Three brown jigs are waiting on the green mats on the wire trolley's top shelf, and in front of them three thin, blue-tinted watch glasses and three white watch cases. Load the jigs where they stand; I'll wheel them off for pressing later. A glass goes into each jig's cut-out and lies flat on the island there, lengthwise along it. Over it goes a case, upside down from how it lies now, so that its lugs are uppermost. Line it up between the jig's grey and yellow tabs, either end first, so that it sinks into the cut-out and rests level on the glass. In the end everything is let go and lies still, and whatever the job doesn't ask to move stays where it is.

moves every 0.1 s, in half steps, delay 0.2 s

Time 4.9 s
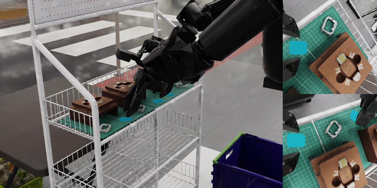C522 R516639591459588477451499587045e615540608 L486640550455589490478500598046e528568473

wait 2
R502508496 L500506502
R504516496 L502512502500502500500
R504520496 L504518500
R504522500 L504522500
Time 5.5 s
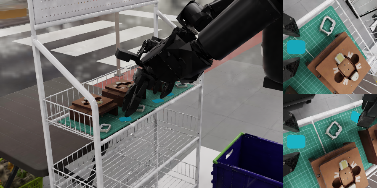C522 R516640590459588477451500587045e615540608 L485640550454588490479499598046e528567473

R502520500 L504520500e494492506
R500516502 L502516498e490488504
R500512502 L494506498
R502508502 L496506498
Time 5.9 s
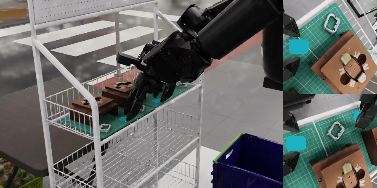C522 R517644590459588477451500587045e615542607 L486644550455589491479500598046e528567474

R502506502500502500479 L500504498500500500478
R504506502500502500479 L502500500500500500478
R506506504502500498484 L502502500500500500483
R508510504502500498492 L502504498500500500491
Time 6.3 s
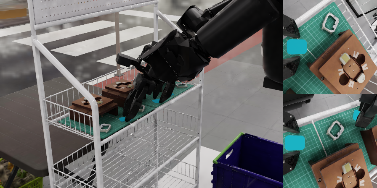C522 R516644590458588476451500587037e614542607 L485644550454588491479500598037e527566474

R508510504502500498492 L502504498500500500491
R508510504502500498492 L502504498500502500491
R508510504 L502504498
R508510504 L502504498
R508510504 L502504498
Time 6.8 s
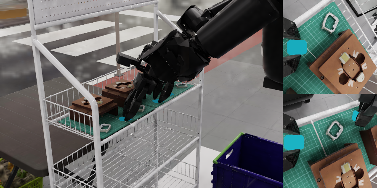C522 R516644590458588476451500587033e614542607 L485644550454588491480499598033e527566474

R508510504
R508510504
R508510504
R508510504
R508510506
R508510504
R508510504
R508510504
R508510504
R508510504
R508496504 L502492498
R506482504 L502480498
R498452506500516498490 L502450496498506500490
R484424504500534500490 L500422498500512500490
R458412501502550504490 L476400506504528500490
